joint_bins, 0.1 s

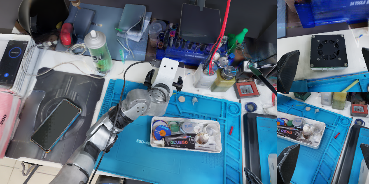R joints 37 -62 -98 -36 65 83 57, 162 -281 176, 75 30 -59, 37 -93 -1, 82. L joints -68 4 -27 16 -70 54 64, 415 -44 61, 81 -13 -57, -16 -99 0, 81. Camera 110 -2 620, 38 7 -92, 17 -98 0

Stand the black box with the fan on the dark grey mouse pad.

128 128 128 128 128 128 128 255 128 127 124 135 134 122 120 255
